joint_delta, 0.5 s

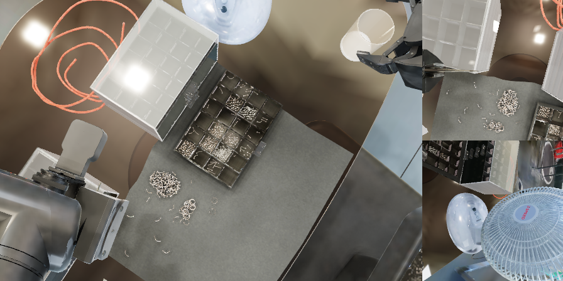R joints 81 -23 -23 -136 -26 4 5, 196 -349 234, 82 10 -56, 14 -99 4, 105. L joints -87 32 -117 -99 66 62 -15, 409 165 180, -1 -1 -100, -97 -22 1, 4. Camera 234 52 976, 9 -13 -99, -84 -55 0

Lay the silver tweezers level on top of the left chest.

L491477466632436440391496
